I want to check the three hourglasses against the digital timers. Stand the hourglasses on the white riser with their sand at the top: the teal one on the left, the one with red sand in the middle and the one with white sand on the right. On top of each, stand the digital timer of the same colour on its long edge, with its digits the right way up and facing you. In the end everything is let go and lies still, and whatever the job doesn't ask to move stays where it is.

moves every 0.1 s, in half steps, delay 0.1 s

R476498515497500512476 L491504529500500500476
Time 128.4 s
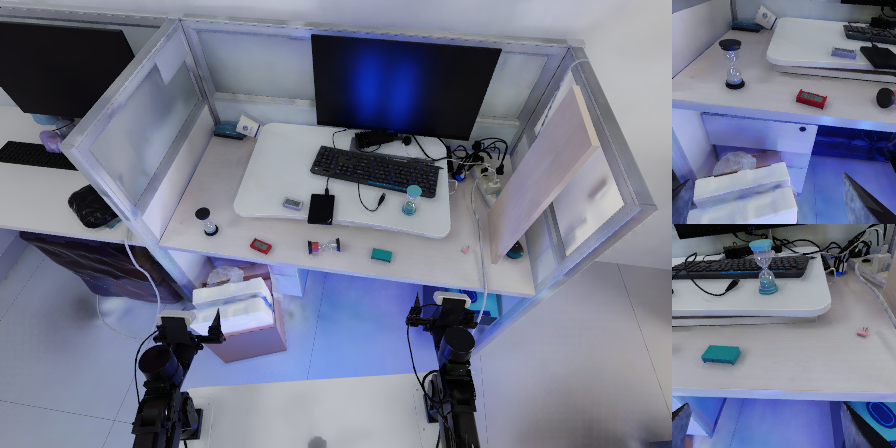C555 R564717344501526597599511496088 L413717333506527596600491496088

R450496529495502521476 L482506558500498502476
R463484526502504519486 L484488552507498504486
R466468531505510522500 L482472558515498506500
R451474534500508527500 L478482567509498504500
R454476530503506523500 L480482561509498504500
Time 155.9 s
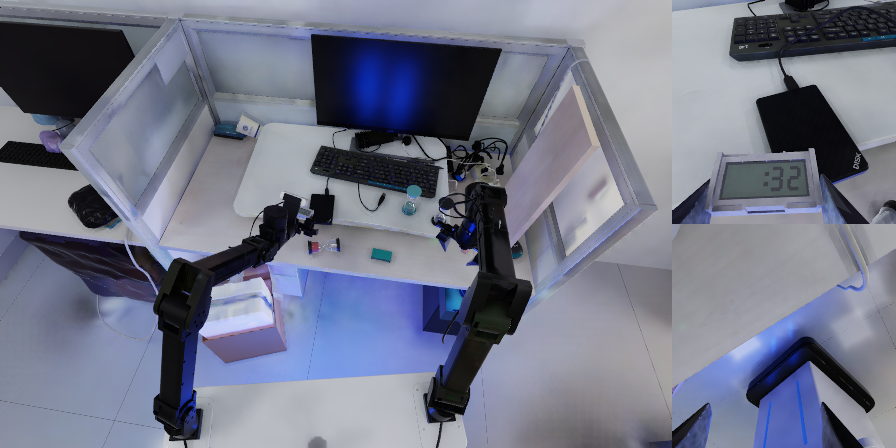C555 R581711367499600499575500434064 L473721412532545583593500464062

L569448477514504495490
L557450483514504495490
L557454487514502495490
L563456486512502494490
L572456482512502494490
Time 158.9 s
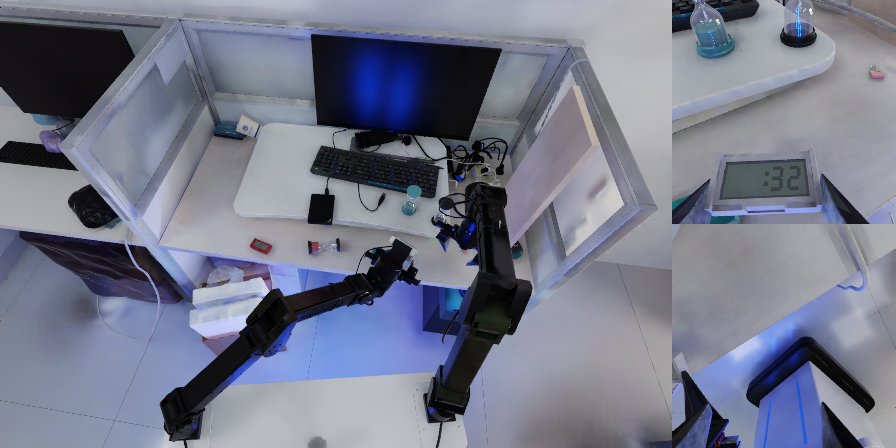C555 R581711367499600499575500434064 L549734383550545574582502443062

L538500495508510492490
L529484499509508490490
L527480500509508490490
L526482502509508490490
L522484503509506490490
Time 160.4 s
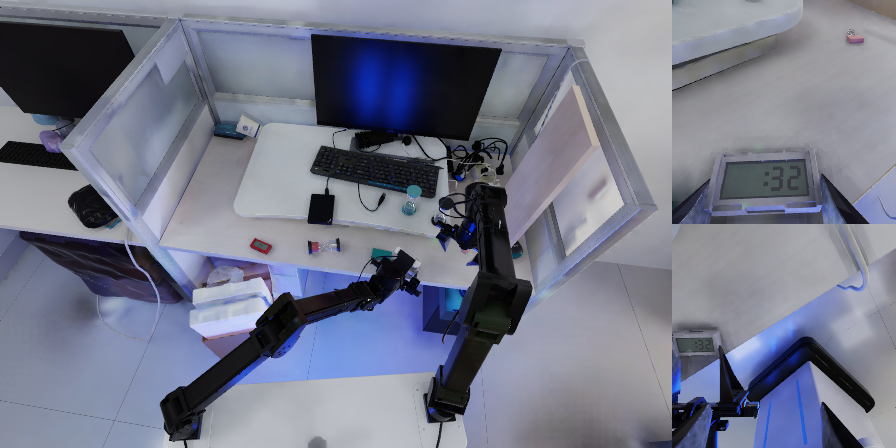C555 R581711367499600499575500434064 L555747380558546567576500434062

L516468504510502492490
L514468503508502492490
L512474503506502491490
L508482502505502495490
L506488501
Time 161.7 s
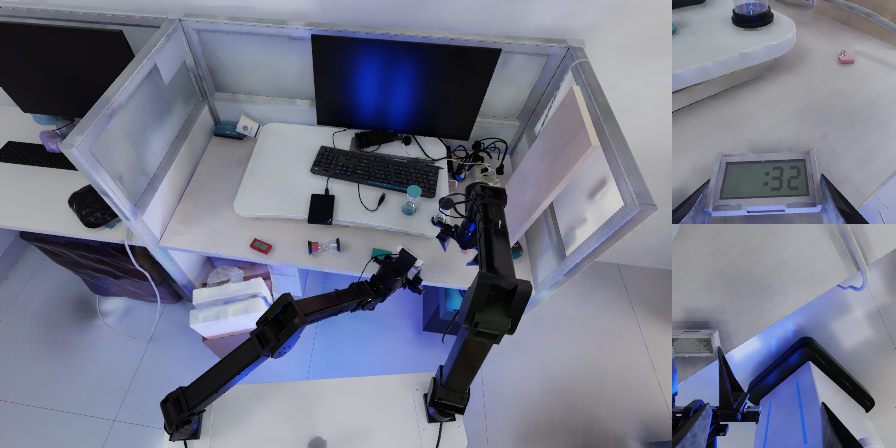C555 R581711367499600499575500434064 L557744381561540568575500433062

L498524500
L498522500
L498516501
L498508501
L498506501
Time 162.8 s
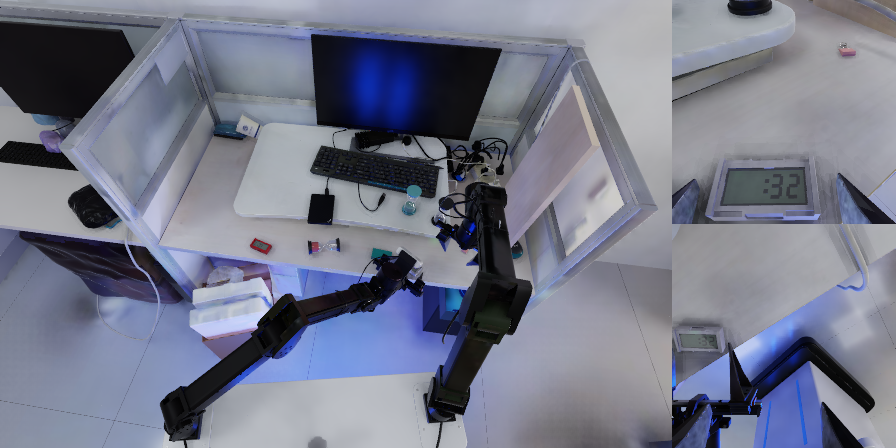C555 R581711367499600499575500434064 L557747381561541568575500433081

L498502500
hold
hold
hold
R481514510500500500518 L485488484
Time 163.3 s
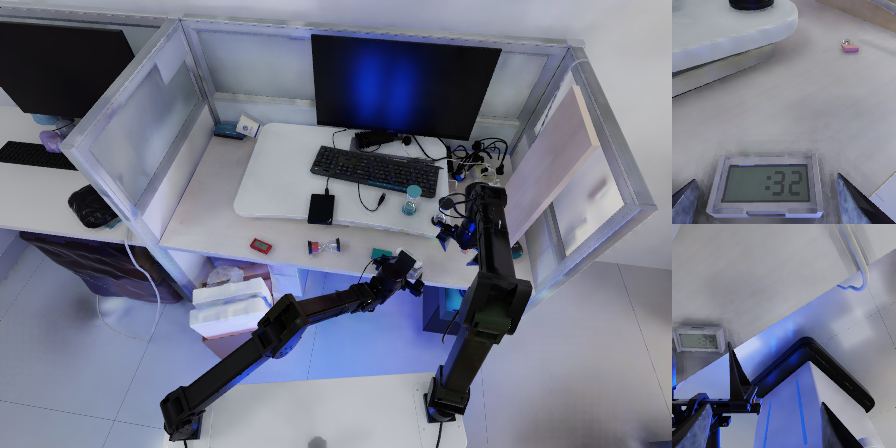C555 R581711367499600499575500434064 L557747381560542568575500434081

R462528520500500500518 L472478469
R450536527500500500510 L462456462498494491483
R452534528 L457438463495486485483
R473520520 L470452479497486487490
R475518519 L461460491491482486500
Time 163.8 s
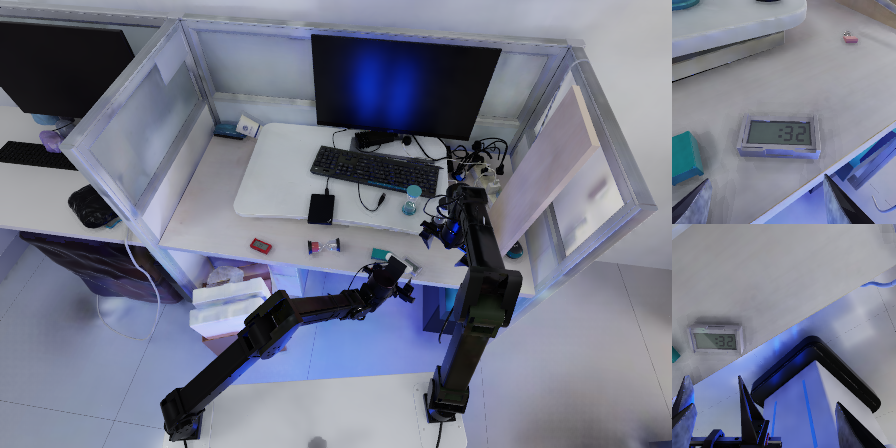C555 R573717371499600499575500434081 L548743374557544569578497438066

R471520520 L442468495484476482500
R473518518 L451470499487478485500
R475518519 L451466507488476483500
R473520518 L437470508484472482500
R478516515 L451476507487478487500
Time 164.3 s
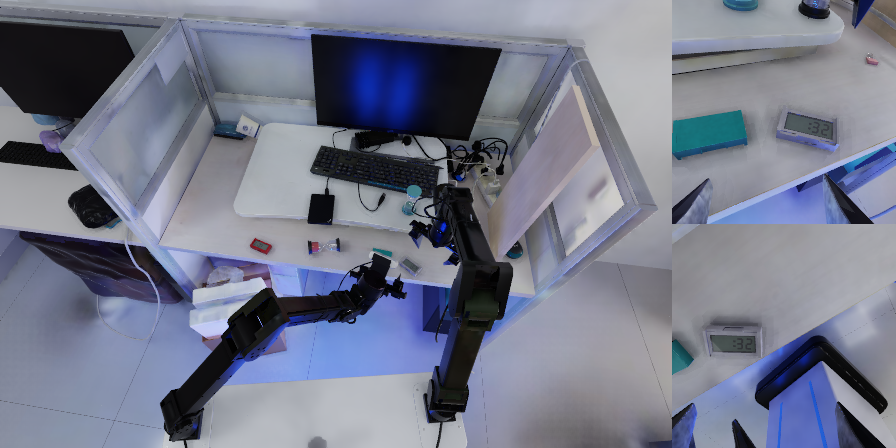C555 R567722375499600498575500434081 L537737372550546573586482452065

R480516516 L450476511485476484500
R480520516 L438480510479472483500
R476526517 L429476512478468480500
R477524517 L429474514476466478500
R483524512 L428480516476464480500
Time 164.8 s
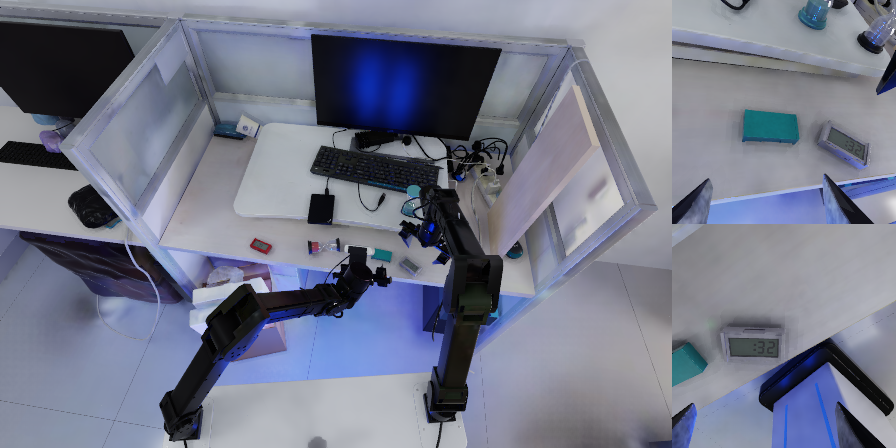C555 R562726378499600499575500434081 L525732374541550576590467473065

R485524511 L431486515476464480500
R489522510 L433486513476466480500
R492522506 L436488512476466480500
R497520505 L440490513475466482500
R499520504 L441492513474466481500
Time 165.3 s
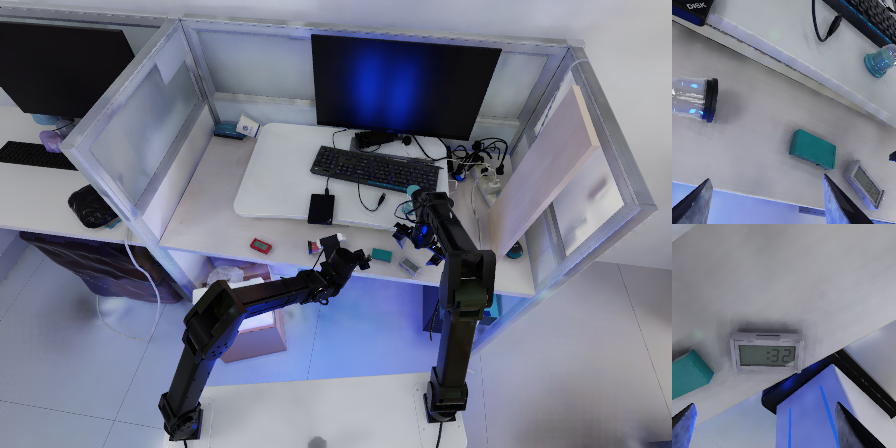C555 R558732380499600499575500434081 L508728378527560576586450509065

R499514504 L446490512474466480500
R500506502 L448490510476466478500
L453492509476466480500
L455494510474466480500
L456496510474468480500
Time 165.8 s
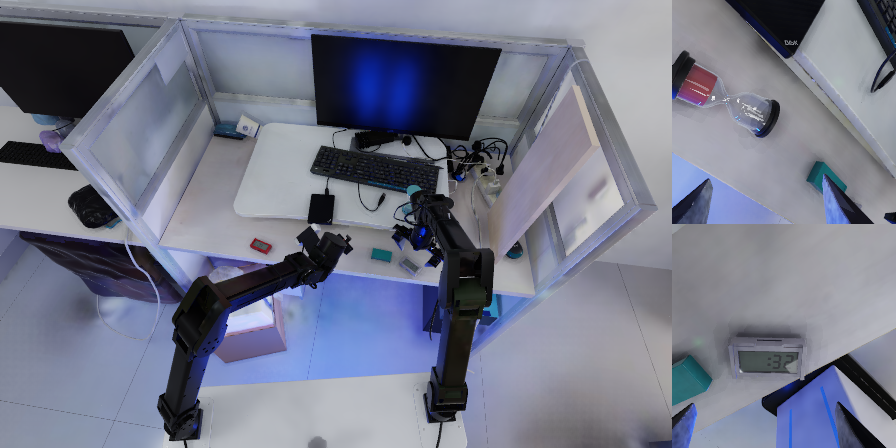C555 R558734380499600499575500433081 L496726382517570570570442541065

L457500508474468480500
L461502507474466480500
L466504506474466480500
L468512505474466481500
L470514505472468481500
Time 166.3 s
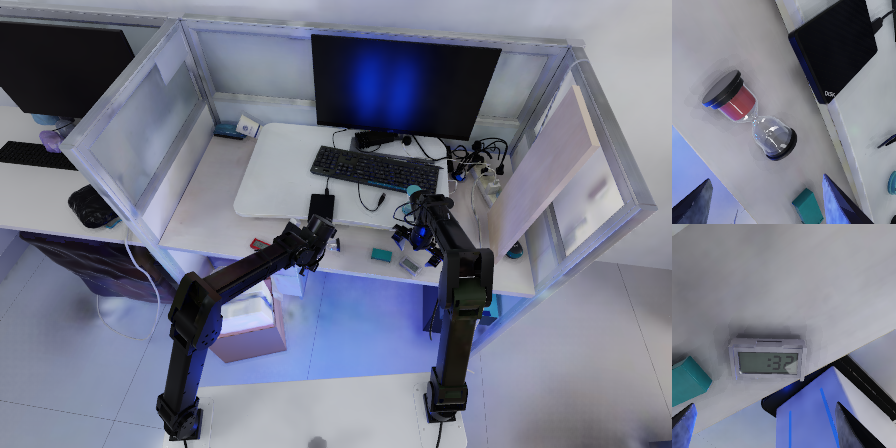C555 R558734380500600499575500433081 L487724386511579560545442568065

L472516504472468481500
L475516502472468481500
L484516496480478489500
L489516495480478487500
L490516500478476487500
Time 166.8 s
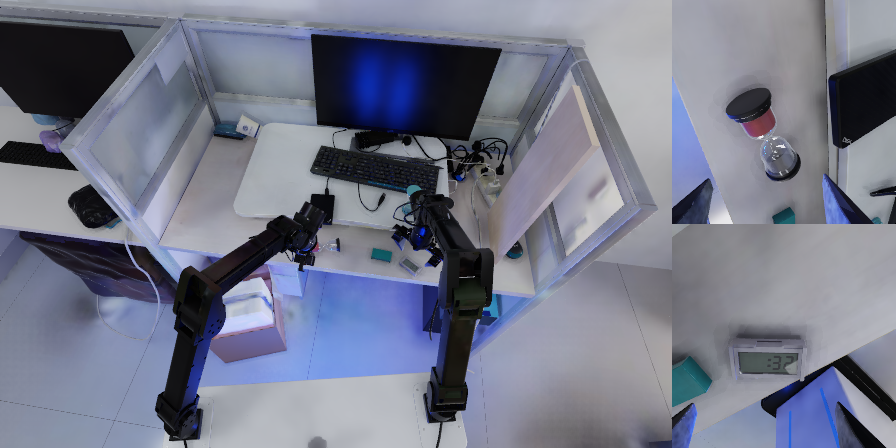C555 R558734380500600499575500433081 L482725389510587548520451585065

L492514498482482488500
L491516496480478489500
L494516499477472484500
L495520497478476487500
L495524495482480490500
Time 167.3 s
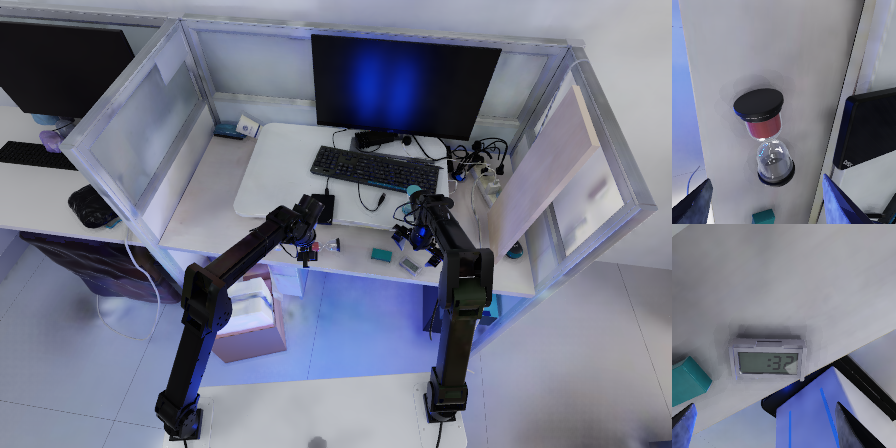C555 R558734380500600499575500434081 L481727390512591539498461592065

L497516493489490493500
L499510494493496496500
L499506494
L499504494
L499506494
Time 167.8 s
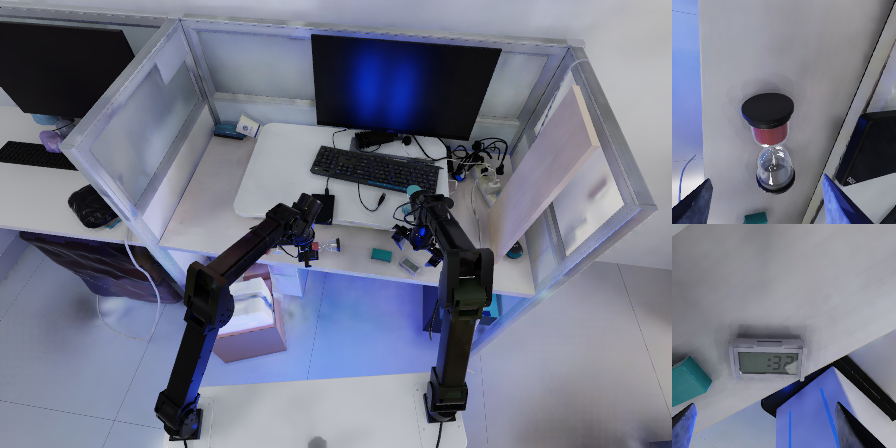C555 R558734380500600499575500434081 L481729390513593535491466594065

L499506494
L499504496
hold
hold
hold
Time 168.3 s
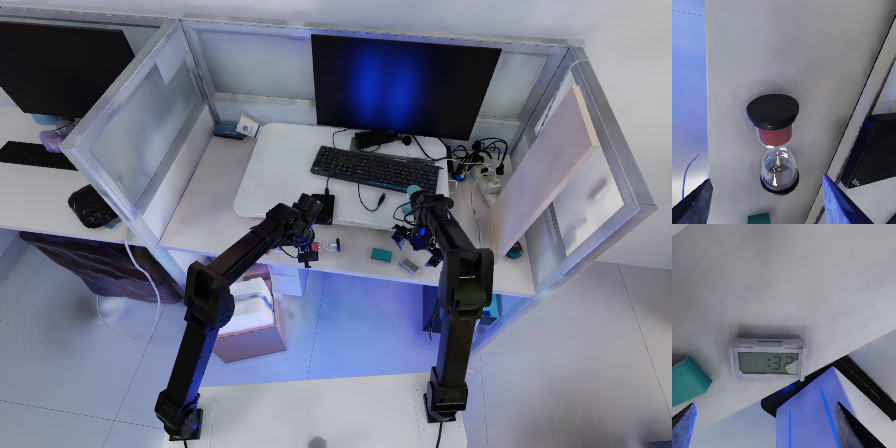C555 R558734380500600499575500434081 L481729390513593534491467594065

hold
R498514500500502500500
R498530500
R498536501500504500500
R497534503
R497530503
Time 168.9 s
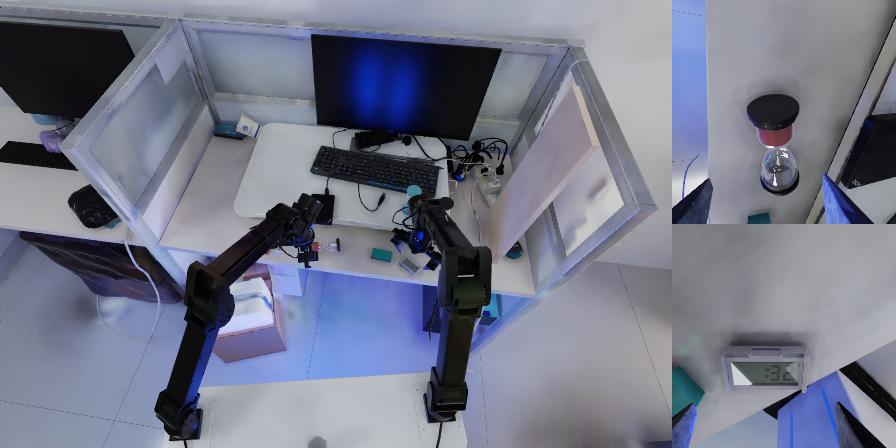C555 R558739380500600499574499432081 L481729390513593533491468594065

R500528502
R500518502
R500516502
R500516502
R500518500
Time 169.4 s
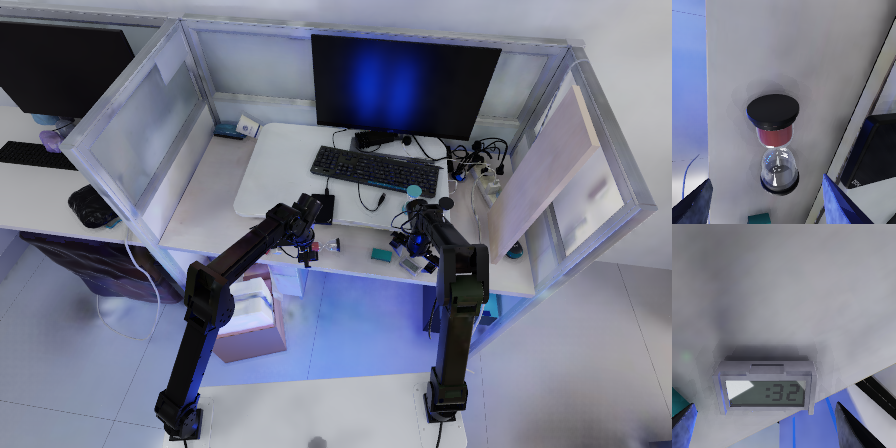C555 R557743380500600499573500432081 L481729390513593533491468594065

R500516500
R500518502
R500518502
R500514500
R500506500
